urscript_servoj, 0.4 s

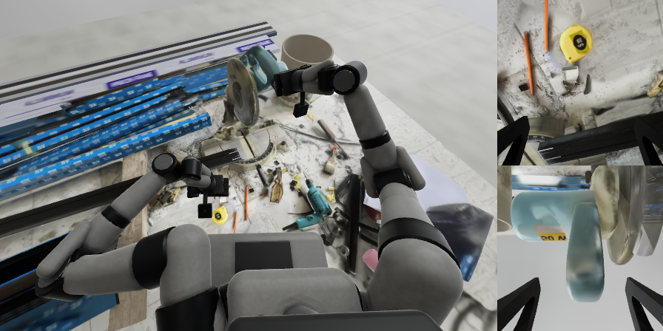R joints -47 26 -16 -103 -109 -67 -26, 622 -63 513, 75 33 -57, -40 91 -1, 72. L joints -4 72 -6 -140 -24 -51 -92, 313 188 270, 1 0 -100, -2 100 0, 89. Camera 57 79 946, 48 -4 -88, -2 -100 3
servoj([-0.8267, 0.4454, -0.2805, -1.7997, -1.8940, -1.1696, -0.4469]) # right
rq_move(51) # right
servoj([-0.0758, 1.2637, -0.1093, -2.4503, -0.4237, -0.8945, -1.6084]) # left
rq_move(2) # left

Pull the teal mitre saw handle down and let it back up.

servoj([-0.9712, 0.3245, -0.4026, -1.4887, -2.0820, -1.0350, -0.2514]) # right
rq_move(67) # right
rq_move(0) # left
